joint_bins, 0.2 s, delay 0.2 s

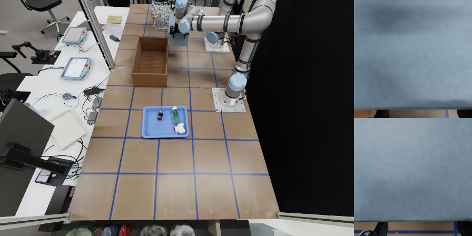R joints 57 -100 108 -87 -74 -126, 420 -402 262, -1 32 -95, 100 1 0, 88. L joints -116 -97 -98 -67 74 62, 419 -63 258, 0 -32 -95, -100 -1 0, 88. Camera 468 1133 999, -4 -50 -86, -100 0 4

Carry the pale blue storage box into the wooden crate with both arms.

134 131 125 125 129 134 255 132 127 129 126 127 132 255
